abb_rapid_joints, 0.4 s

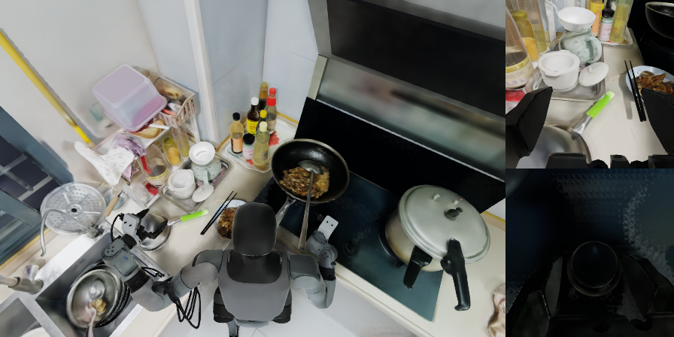R joints 0 -22 -28 -45 95 63 -79, 207 -279 18, 57 -42 -70, -60 -80 0, 53. L joints 28 53 87 -6 -45 45 -85, 146 354 186, 86 -43 -26, -43 -90 6, 82. Camera -176 17 999, 56 2 -83, 7 -100 3
T_ROB_R: MoveAbsJ [-0.1,-21.7,-28.3,-44.6,94.6,62.9,-78.5], vmax, fine, tool0;
T_ROB_R: g_MoveTo 53.4;
T_ROB_L: MoveAbsJ [28.0,52.8,87.0,-5.7,-44.6,44.7,-84.7], vmax, fine, tool0;
T_ROB_L: g_MoveTo 81.8;

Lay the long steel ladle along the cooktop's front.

T_ROB_R: MoveAbsJ [4.0,-29.3,-42.8,-49.5,106.4,61.3,-72.4], vmax, fine, tool0;
T_ROB_R: g_MoveTo 54.0;
